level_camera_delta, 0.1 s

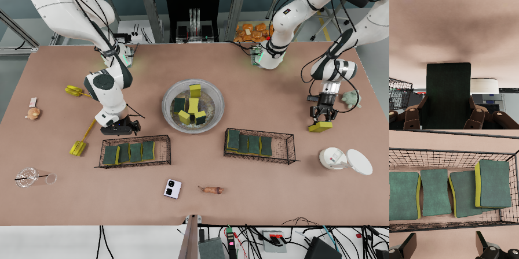R -367 813 266, -11 96 -27, -99 -13 -6, 85. L 710 876 341, -16 42 -89, 98 0 -18, 56. Camera 931, -1 94 34, 100 1 0

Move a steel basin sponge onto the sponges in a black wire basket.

R569494568510505497501 L471449497511522497459
